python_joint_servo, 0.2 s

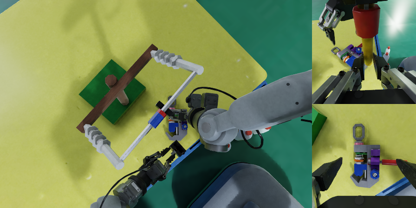R joints 51 77 -114 102 -150 27 30, 491 -73 87, 27 -3 -96, -68 -72 -17, 100. L joints 11 -34 46 -91 -45 -1 51, 422 47 132, 0 -87 -50, -100 0 0, 16. Camera 463 91 957, 14 -13 -98, -67 -74 0
right.servo_j([0.893, 1.346, -1.991, 1.773, -2.622, 0.476, 0.532])
right.gripper.move(0.100)
left.servo_j([0.189, -0.589, 0.794, -1.597, -0.783, -0.022, 0.895])
left.gripper.move(0.016)

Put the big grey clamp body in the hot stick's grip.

right.servo_j([0.878, 1.374, -1.998, 1.749, -2.633, 0.473, 0.540])
left.gripper.move(0.000)
